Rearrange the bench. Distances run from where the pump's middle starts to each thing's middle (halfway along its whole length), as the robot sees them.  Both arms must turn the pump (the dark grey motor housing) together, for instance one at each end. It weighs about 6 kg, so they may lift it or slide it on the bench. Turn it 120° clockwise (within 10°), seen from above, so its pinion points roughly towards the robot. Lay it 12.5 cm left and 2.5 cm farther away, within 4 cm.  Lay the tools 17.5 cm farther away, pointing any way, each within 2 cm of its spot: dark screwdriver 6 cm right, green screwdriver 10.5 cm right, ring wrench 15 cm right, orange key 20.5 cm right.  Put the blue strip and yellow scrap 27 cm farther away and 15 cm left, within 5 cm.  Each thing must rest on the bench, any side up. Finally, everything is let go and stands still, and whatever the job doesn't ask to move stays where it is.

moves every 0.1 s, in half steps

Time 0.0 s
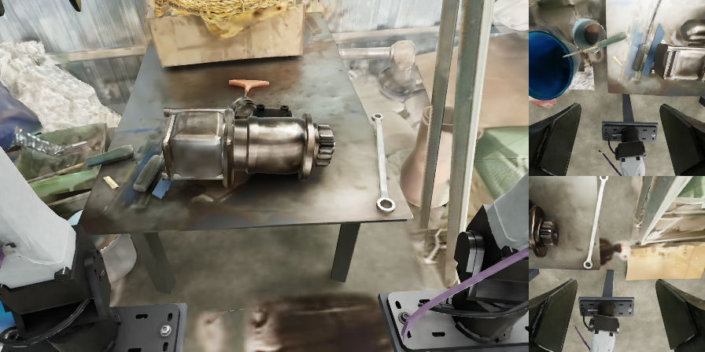C543 R570532370496584553600501506087 L432534363494589546600502508087

R483506516508502499500 L495520509502514499500
R466514531514504498500 L488538517505528496500
R447526544519506498493 L487554519504538494494
R437524550523508498493 L489552520506542493494
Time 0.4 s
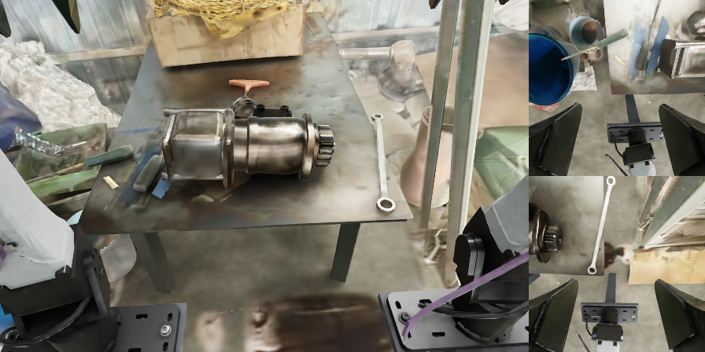C543 R565536372496584554600500508085 L429541364499590543600500502085

R441518553526512499495 L497542523507544492500
R445520558524514500494 L498540521509542491500
R448524559522516499494 L498542521509542491500
R448528559520516500500 L499550518507540490500
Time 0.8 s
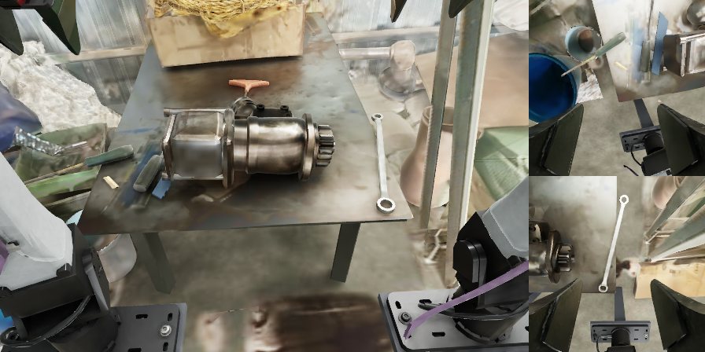C543 R553543379497580560600499506075 L427549366510589544599497483081

R460524551517514499500 L503538516505534491500
R456530553517514499495 L501538517507536490494
R449534556517514499495 L500542515508538490494
R439538559520512500500 L499550512508540488500
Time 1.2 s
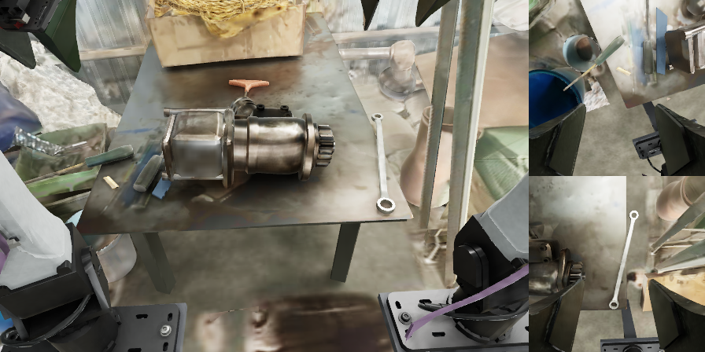C543 R545548385500576565600498503071 L426556368519589543595495469076

R436540562520514500493 L500552511509540487500
R437538564522516501494 L501552513512542488500
R438534561524516500500 L503548512514542487500
R438534561525514502494 L503548512514542487493
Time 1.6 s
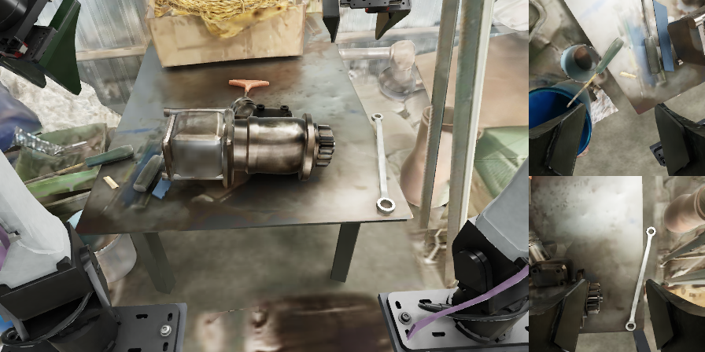C543 R535555392502571570600497500064 L424565369529587541588493453074

R438534561525514502494 L503550512516542486493
R440532560525514502500 L505548511515540484500
R435534560525514502494 L504550509515540484500
R433532561525514502494 L507548510517540484500
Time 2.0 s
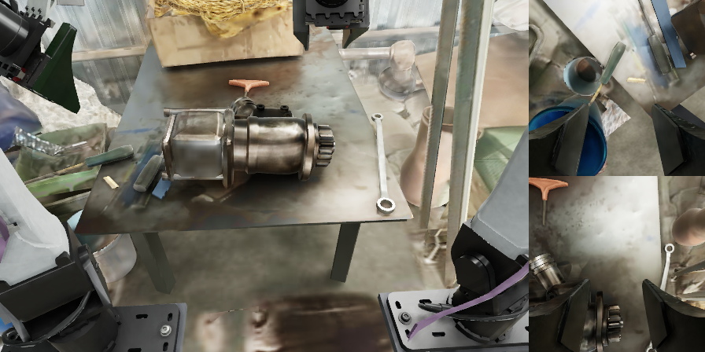C543 R524561399504565576600497497056 L423573371539583540578493438069

R435530560525514502500 L510548507516538482500
R435528560526514504495 L513548501515538480494
R433524561527512505495 L515546495516536477494
R433518561527512505500 L518544492513534476500
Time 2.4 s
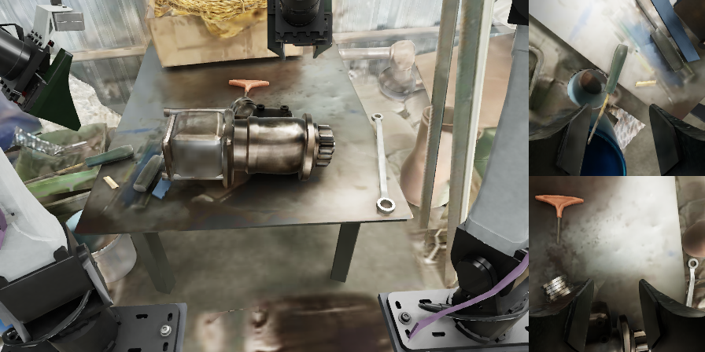C543 R514569406507559580600497494050 L421581372549579537567494426063

R431522560525512506500 L519542494515534476500
R429520561525510506500 L518538496517534475500
R430516558525510506500 L519534494516532473500
R430518558523510507493 L519530494517530475495
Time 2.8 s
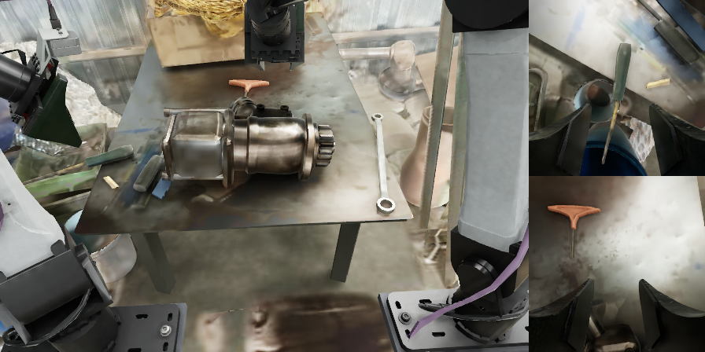C543 R505577412509555583600497492048 L420589374558573535554497416062

R429522556523510507493 L518524496518528477495
R430524554520508506500 L517516499517526479500
R436526549519508507500 L519504498511518482500
R445520543518508505500 L521490497508510483500
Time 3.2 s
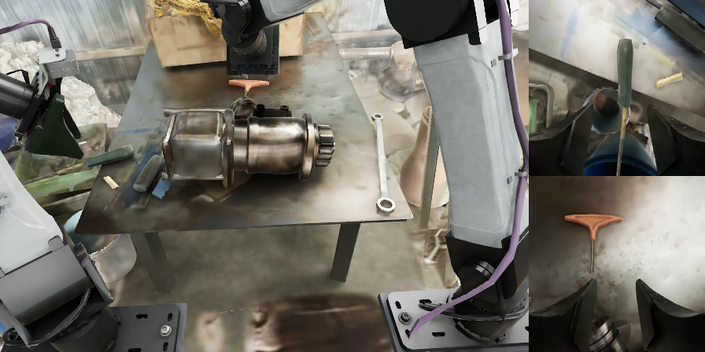C543 R495584418509550586600498491043 L419594375564569533544503410059

R453512537516508506500 L522480495504504485500
R460506533516508506500 L521480493500502485500
R464502527513506505500 L521480493498500486500
R471502524511506504500 L521480493498500486500
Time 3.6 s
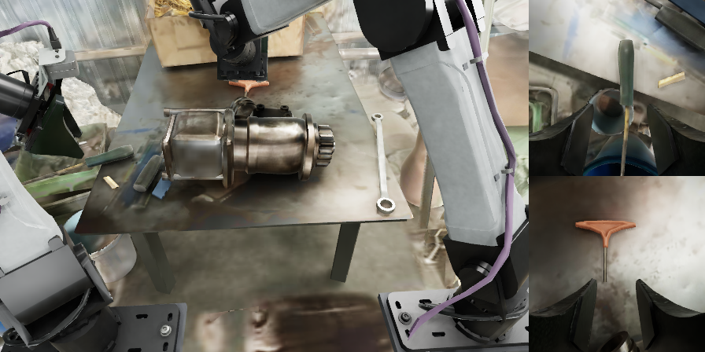C543 R491587421510548587599499489043 L419594375564569534542505409059

R474502521510506502500 L522480490498500486500
R477506517508504503500 L522480490498500486500
R478508514507504501500 L522480490498500486500
R480508514507504501500 L522480490497498484500
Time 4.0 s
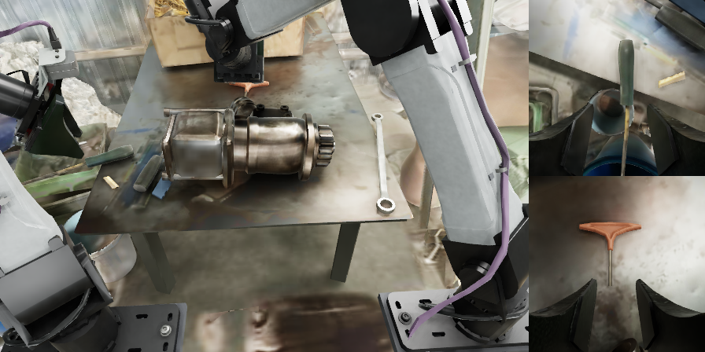C543 R489589423510547588599499489043 L419594375564569534542505409059

R485502511504504500500 L522480490497498484500
R492498506 L522480490497498484500
R494496505 L522482490497498484500
R493498503 L522480490497498484500
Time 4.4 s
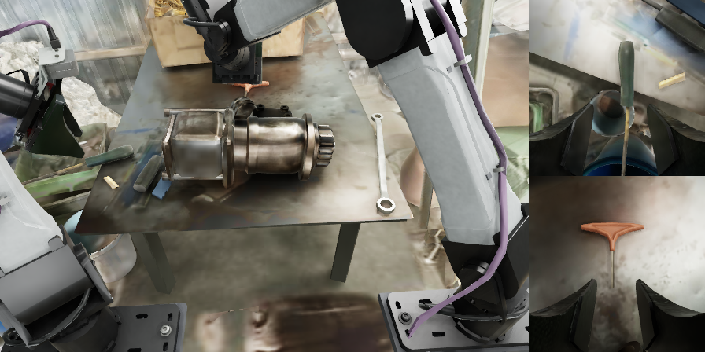C543 R488590423510547588599499489043 L420594375565568534542506409059

R494496505 L519482489496500486500
R494496505 L519484489494500487500
R493498503 L517484488494500487500
R494498505 L517484488494498487500
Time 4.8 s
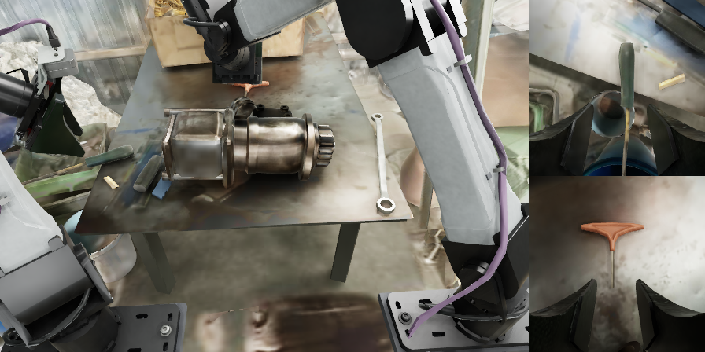C543 R488590423510547588599499489043 L420594375565568534542506409059

R494498505 L518486487494498487500
R493496503 L518488487494498487500
R494498505 L518488487494498487500
R494498505 L518488487494498487500
R494496505 L518488487494498487500
R494496505 L518488487494498487500
R493496503 L517488488495498489500
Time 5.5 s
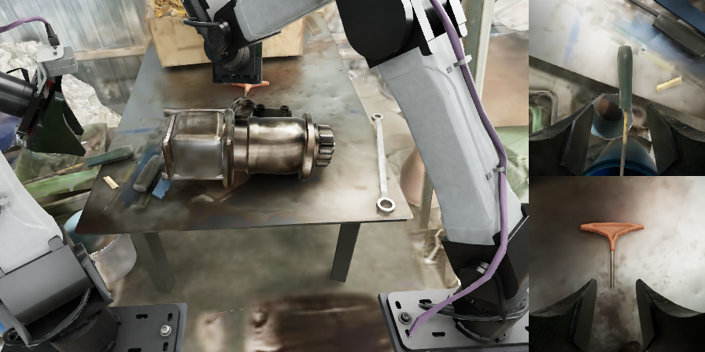C543 R488590423510547588599499489043 L421593375567566534542504409059

R493498503 L513490490496500491500
R494496505 L507494492498500495500
R494496505 L505496496
R493496503 L501496497
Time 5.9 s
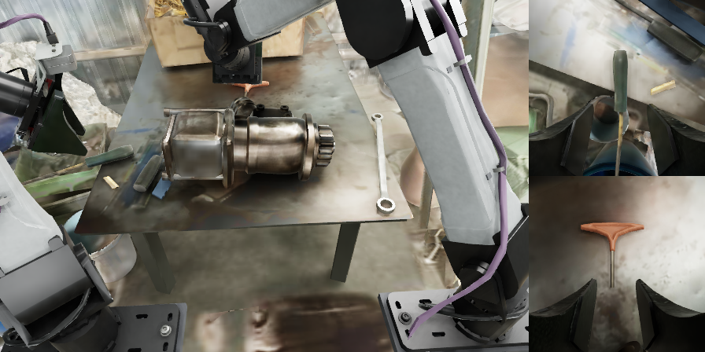C543 R488590423510547588599499489043 L422592374568565534543502410059

R493496503 L501496497
R494498505 L501496497
R494496505
R494496505
R493496503
R494498505
R494496505
R494496505
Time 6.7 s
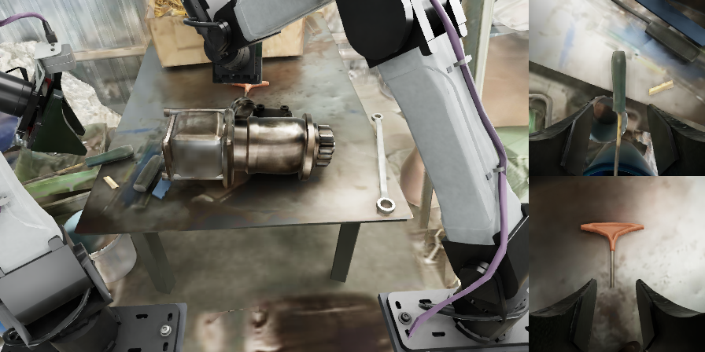C543 R488590423510547588599499489043 L422592374569565533543501410059

R494496505
R494498505
R494496505
R493498503
R493500503
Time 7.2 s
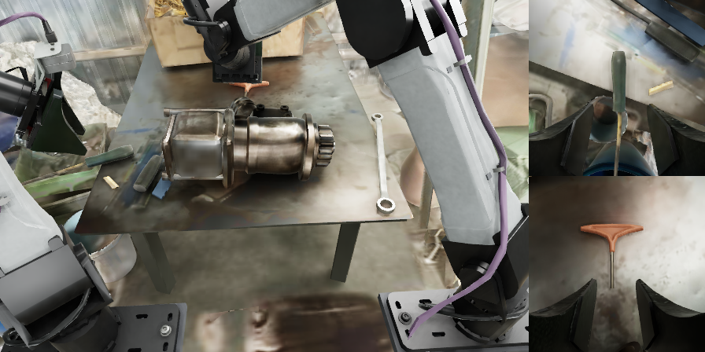C543 R488590424511546588599499488043 L422592374569565533542502409059

R493500503
R493500503
R494512525500502500500 L512510508
R496526546 L523518516503500503500
R499534560498502496500 L532530518
R508540556496500495500 L537538518503498501500
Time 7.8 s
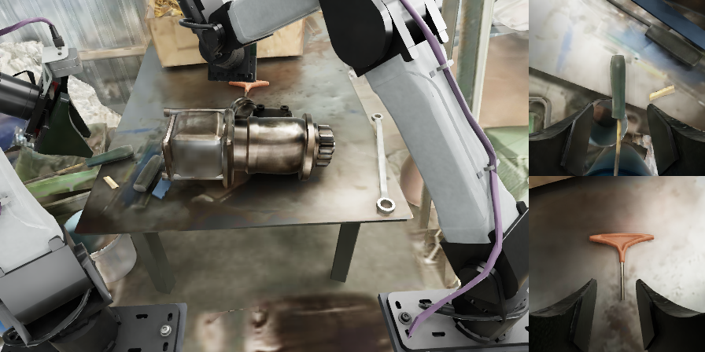C543 R485592429511545589599501488043 L425595374569564533542501409059

R513532549495500494500 L528530518
R513528538497498497500 L515528518503496503500
R505526531499498498500 L511526515
R500528524500496500500 L511528510
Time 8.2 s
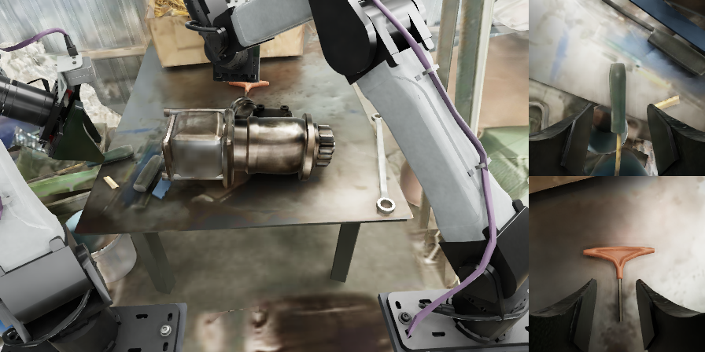C543 R487595434512545588599500487043 L427598376569564533542501409059

R497524521 L512524508499498503500
R498520521 L510522508
R500514520 L510522507
R503516521 L510524507
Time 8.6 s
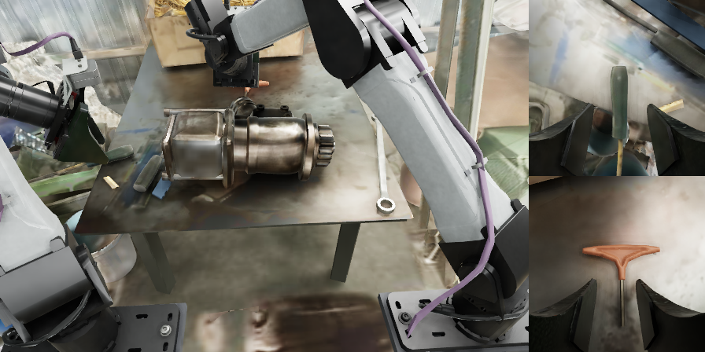C543 R487598435511546588599499487043 L428599377569564534543502410059

R503520521 L511526504
R504522518 L511526504
R504520514499500498500 L512524501
R505514511 L509522500
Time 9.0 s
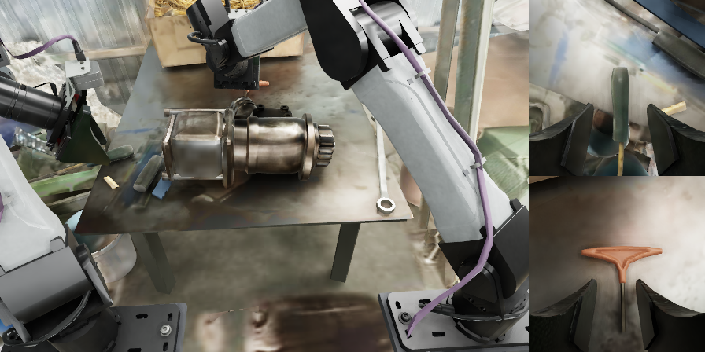C543 R487600436511546588599500487043 L428600377568565534543503410059

R505508511 L509520500
R505506511 L509520500
R505506511 L509520500
R505506511 L509520500
R505506511 L508520499
R505506511 L510520498
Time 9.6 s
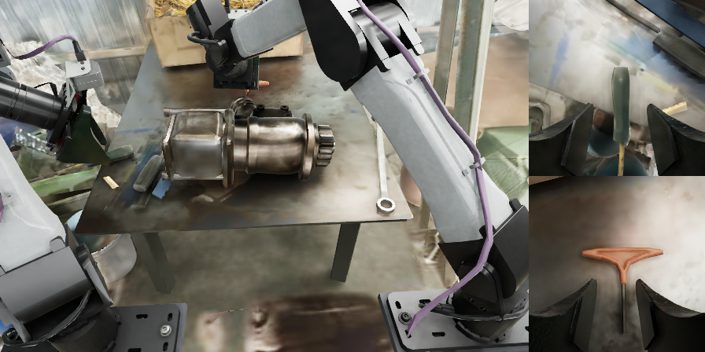C543 R486600436511545588599500487043 L428600377568565534543503410059

R506508508 L510520498
R505508506 L508520499
R505508506 L509518500
R505508506 L509518500
R505508506 L509518500
R505508506 L509518500
R505510506 L509518500
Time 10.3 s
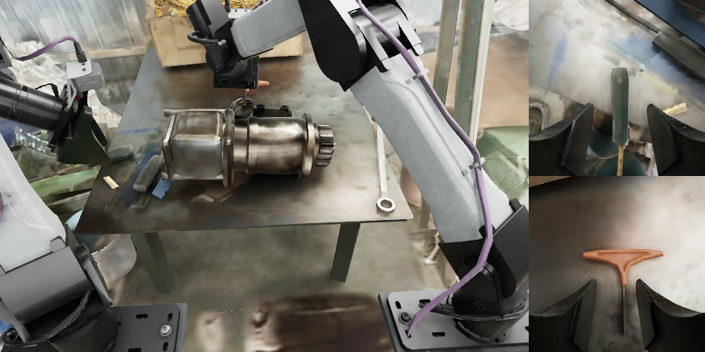C543 R486600437511545589599500487043 L429601377568565534543502410059

R506508504 L506516499
R503506503 L503512501
L500508500
L500504500
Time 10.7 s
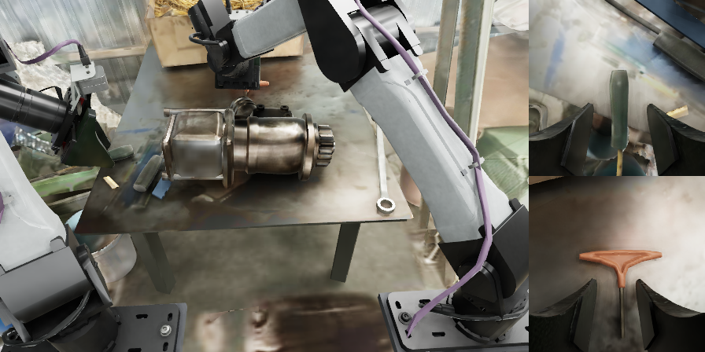C543 R487600437512545588599499487043 L429602377568565534543502410059

L499504498
L501504497
L501504497
L501504497
L501504497
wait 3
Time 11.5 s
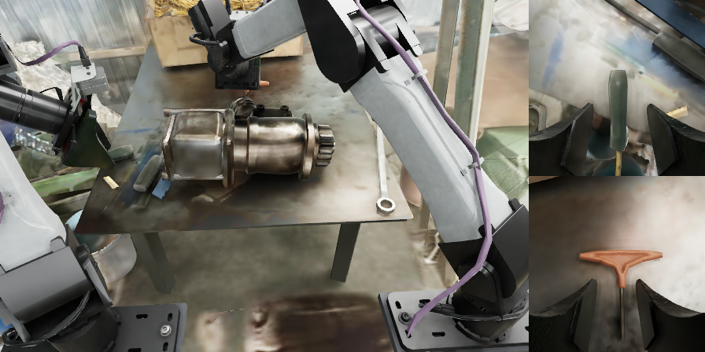C543 R487601437512546588599499487043 L429603377568565534543502410059

hold
R502504499 L500508500500500500460
R503510497 L498514501500500500460
R503516497 L498514501500500500460
